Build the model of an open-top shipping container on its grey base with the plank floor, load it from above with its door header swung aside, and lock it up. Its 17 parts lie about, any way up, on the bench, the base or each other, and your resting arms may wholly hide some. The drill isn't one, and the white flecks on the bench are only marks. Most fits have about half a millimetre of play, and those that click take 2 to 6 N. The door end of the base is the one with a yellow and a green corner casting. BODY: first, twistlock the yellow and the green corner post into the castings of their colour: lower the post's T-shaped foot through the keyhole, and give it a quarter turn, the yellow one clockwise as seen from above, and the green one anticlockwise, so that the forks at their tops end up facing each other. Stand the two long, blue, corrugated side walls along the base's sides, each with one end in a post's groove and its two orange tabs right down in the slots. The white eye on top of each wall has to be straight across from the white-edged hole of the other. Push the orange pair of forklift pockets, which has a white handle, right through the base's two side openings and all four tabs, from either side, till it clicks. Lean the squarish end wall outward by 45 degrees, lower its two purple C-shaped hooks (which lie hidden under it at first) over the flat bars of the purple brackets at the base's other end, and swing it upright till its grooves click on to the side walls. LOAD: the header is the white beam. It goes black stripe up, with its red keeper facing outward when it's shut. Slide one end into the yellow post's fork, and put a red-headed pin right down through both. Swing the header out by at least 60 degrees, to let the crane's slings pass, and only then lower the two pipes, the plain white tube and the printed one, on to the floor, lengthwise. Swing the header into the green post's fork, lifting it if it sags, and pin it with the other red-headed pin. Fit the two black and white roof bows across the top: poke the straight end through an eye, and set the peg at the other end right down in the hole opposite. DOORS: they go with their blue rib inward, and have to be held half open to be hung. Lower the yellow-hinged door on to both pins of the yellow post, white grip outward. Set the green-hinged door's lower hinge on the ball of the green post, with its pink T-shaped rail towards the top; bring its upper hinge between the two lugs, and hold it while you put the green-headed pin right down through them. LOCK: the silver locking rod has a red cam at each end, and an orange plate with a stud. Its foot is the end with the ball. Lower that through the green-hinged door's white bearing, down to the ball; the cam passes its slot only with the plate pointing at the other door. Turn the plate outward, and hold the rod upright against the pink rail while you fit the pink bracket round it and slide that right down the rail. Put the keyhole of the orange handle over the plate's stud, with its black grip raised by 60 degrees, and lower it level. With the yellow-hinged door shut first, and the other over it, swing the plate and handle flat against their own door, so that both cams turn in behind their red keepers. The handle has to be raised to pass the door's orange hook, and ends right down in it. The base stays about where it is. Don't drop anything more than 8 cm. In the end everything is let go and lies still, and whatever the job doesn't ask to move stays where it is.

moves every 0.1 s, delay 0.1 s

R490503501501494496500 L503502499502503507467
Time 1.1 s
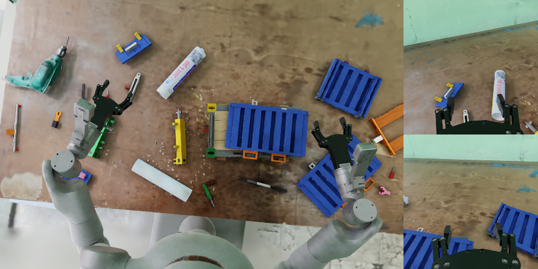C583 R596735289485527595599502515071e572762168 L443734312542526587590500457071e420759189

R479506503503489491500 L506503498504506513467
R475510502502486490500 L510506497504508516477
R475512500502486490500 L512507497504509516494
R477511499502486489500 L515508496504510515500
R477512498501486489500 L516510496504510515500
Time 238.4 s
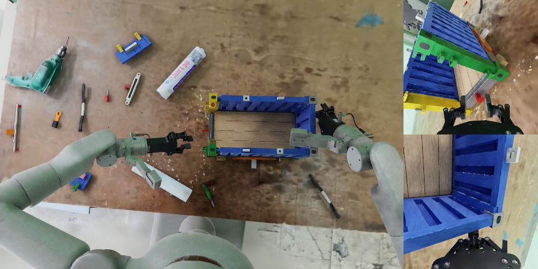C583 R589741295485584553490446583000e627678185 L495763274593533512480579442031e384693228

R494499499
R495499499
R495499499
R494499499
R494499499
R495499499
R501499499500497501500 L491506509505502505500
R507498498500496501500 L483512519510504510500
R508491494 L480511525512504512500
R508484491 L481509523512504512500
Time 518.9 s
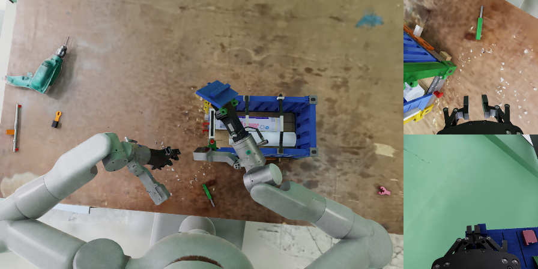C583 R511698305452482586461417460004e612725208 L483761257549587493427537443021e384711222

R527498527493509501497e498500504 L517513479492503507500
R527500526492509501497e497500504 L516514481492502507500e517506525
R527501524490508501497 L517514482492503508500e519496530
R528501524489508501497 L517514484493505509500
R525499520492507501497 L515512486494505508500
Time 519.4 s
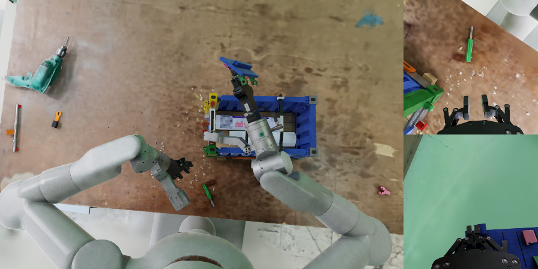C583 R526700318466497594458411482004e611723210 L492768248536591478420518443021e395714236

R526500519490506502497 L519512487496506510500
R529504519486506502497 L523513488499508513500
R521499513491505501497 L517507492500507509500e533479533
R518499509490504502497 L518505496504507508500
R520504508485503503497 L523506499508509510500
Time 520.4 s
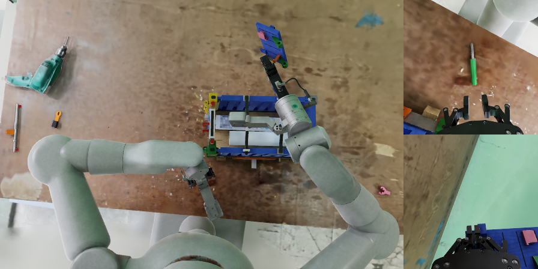C583 R542704322469545584462413532004e613712216 L505774241512596476410500457021e420702258

R492491473487489500497 L499500503
R488491470490487499497
R488491470493486498497e509480496 Le503481502
R493494480496491498497e510479494 Le504475503
R495494481497492497497 L498500503
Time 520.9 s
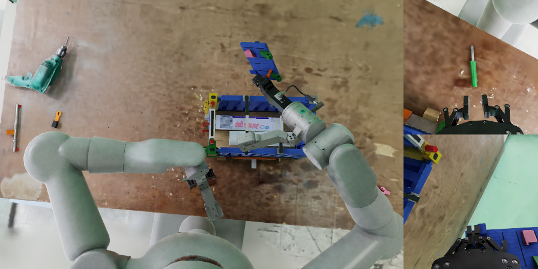C583 R536701308454559566453420538004e614706216 L505774242511597477410500457021e421696259

R489495472496488497497
R491496477497490498497 Le504480501
R491497477498489498497e509483490 Le505476502
R489498470498486497497e510480488 L499500502
R495497477500490496497
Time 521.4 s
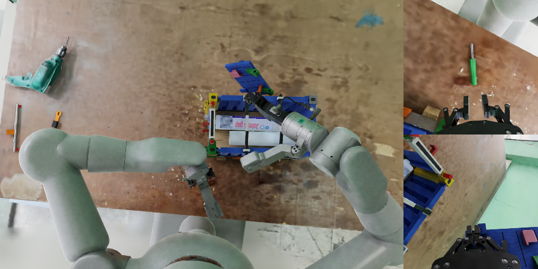C583 R530700294443564551442424531004e617700213 L505774242511597477410500457021e422689260

R494499477500490497497
R492502474499488497497 Le505482501
R493501476499489497497e506485490 Le505481501
R496500487500495498497e507482490 L499499502
R500500490501496498497
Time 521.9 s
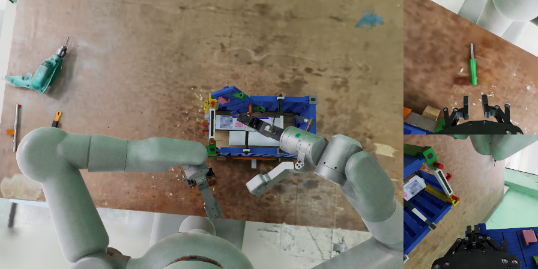C583 R526700283438567540435427521004e620695210 L505774242511597477410500457021e423685260

R498500488500495499497
R497502488499495499497
R498502490500496499497e504488493 Le504487500
R498501492500496499497e504486491 Le505486500
R501500494500497498497 L499500502
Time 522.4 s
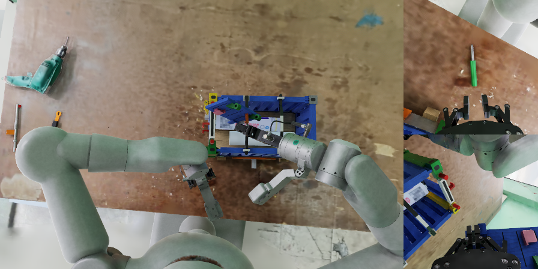C583 R524701277436569534432429515004e621691207 L505774242511597477410500457021e424683260

R500499495
R500501495500498499497
R499502494500497499497
R499501495e502489494
R500501498e502489494 Le503492500
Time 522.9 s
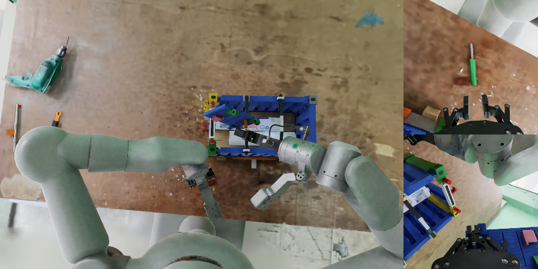C583 R524701274435569531431429513004e622689206 L505774242511597477410500457021e424682260

R502499500 Le503493500
hold
hold
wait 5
L500503499
L501506499
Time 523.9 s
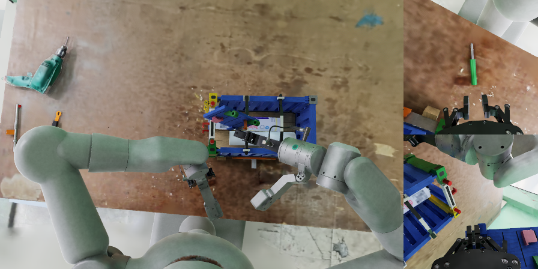C583 R524701274435569532430429512004e622687205 L505774242511597477410500457021e425681260

L500508498
L500508498
L500508497
L500508498
L500507498
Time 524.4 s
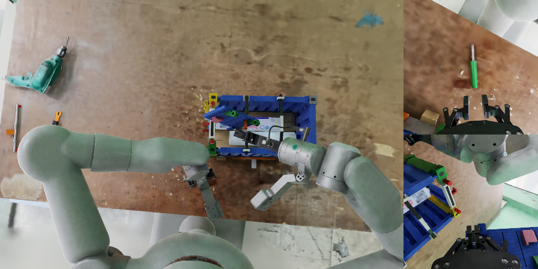C583 R524701274435569532430429512004e622687205 L505778241511597477410500457021e426682260

L500507498
L500508498
L500508498
L501508497
L501508497
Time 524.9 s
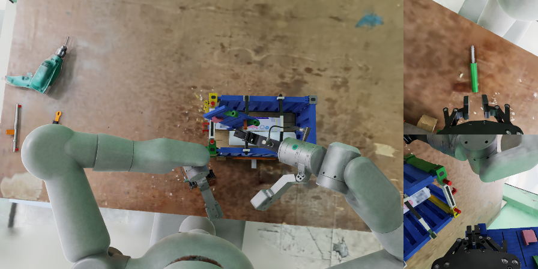C583 R524701274435569532430429512004e622687205 L506781241511597477410500457021e427684261

L500508498
L500508498
L500508498
L500508497
L500508498
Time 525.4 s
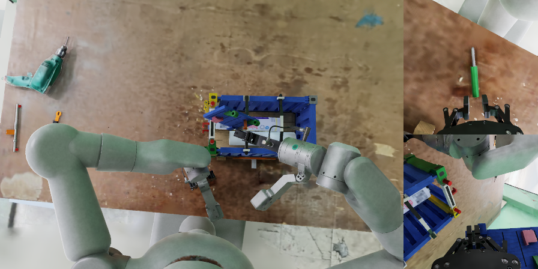C583 R524701274435569532430429512004e622687205 L506784240511597477410500457021e428686262

L500508498
L500507498
L500505498
L500504498
L500503499
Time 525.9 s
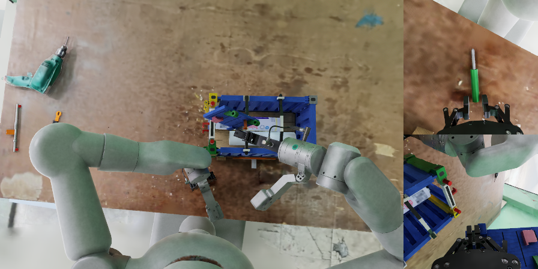C583 R524701274435569532430429512004e622687205 L506787239511597477410500457021e429687262

L500503499
L500504500
L500504499
L500503499
L500503499
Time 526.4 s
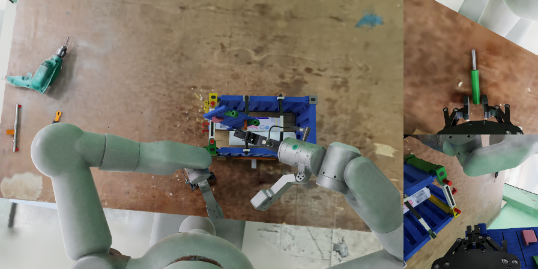C583 R524701274435569532430429512004e622687205 L507788239511597477410500457021e430688262

L500503499
L499504499
L500500500
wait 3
L500500500500500500491
L500500500500500500491
L500501499500500500481
L500502499500500500486
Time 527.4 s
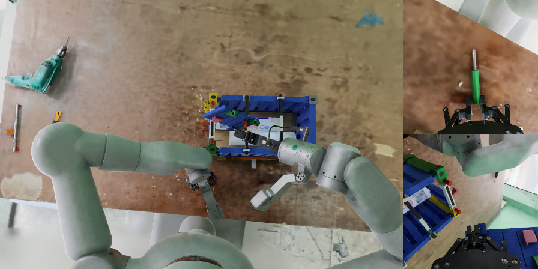C583 R524701274435569532430429512004e622687205 L507788239511597477410500457011e430688262

L500501499500500500489
L500501499500500500489
L500501499500500500489
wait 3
L500497499
L500493499
L500484500
L500478501
L501476502
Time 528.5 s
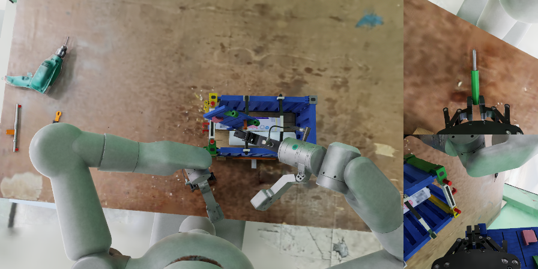C583 R524701274435569532430429512004e622687205 L506784239511597476410500457011e429686262

L501476501
L501485501
L501494501
hold
hold
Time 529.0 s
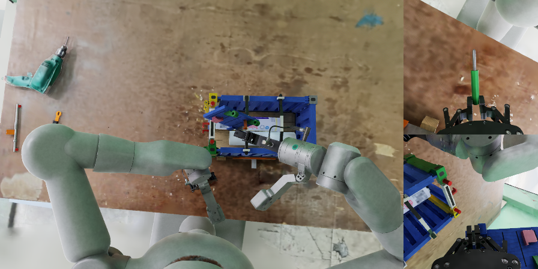C583 R524700275436569533430429512004e622686205 L507778239511597477410500457011e427682261

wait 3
R502490511504503501497
R503479522509507502497
R503473526511508502497
R502472523511506502497 L488495508501501500490
R503472523511506502497 L476489515503503499490
R504473522511506502497 L471488519504503499490
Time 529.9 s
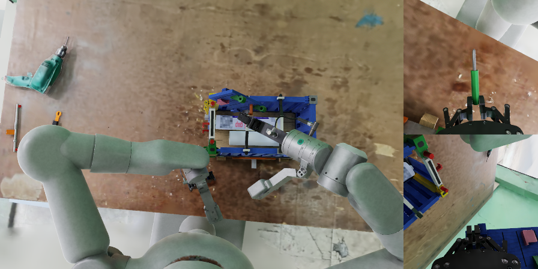C583 R526689286438560551434425508004e622685205 L502775242511597478409501459011e422681258

R504473519512504502497 L473486519505502497490
R504472518512503501497 L474485521506502495490
R505473518512504501497 L475484522506503495490
R505468518515503500497 L478481526508503492490
R506465518518502499497 L481478531511503488490
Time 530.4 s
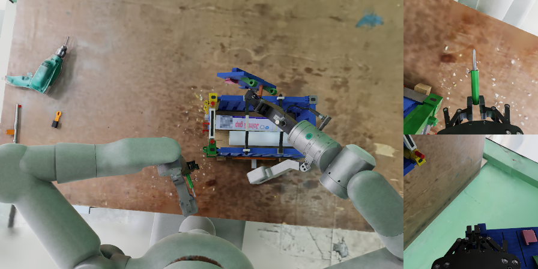C583 R529676296442546567436424496004e621684206 L490767252519597488407514465011e405677248

R505466514519501498497 L487478531512502486490
R504470510518499497497 L493480529512502485490
R502478504518496496497 L497480527512502485490
R501485501517495495497 L497480525511501486490
R499499495514492493497 L499479524511501486490
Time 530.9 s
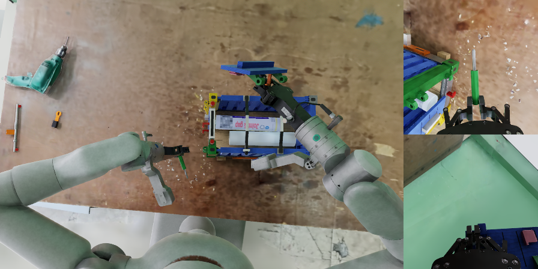C583 R530662300441524577432434469004e622685204 L486756267543590507413544476011e388680232

R496507491512490491497 L500478525512501486490
R494520486508489491497 L499478523512501487490
R492528482505488491497 L498479521512501488490
R495524487502491494497 L498485514508501492490
R496526488499493495497 L497487510506501493490
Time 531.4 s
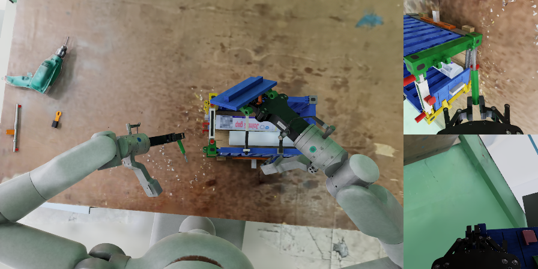C583 R526669293430523567432450446004e625689198 L486746277561576522424564489011e381685220

R495530485498491495497 L497485513508501492490
R494534482498490494497e502512493 L496484515509500491490
R498522491498495497497e501510497 L497492508505500495490
R497521489497495498497 L496492507505501496490
R496526484497493497497 L496486509508502494490
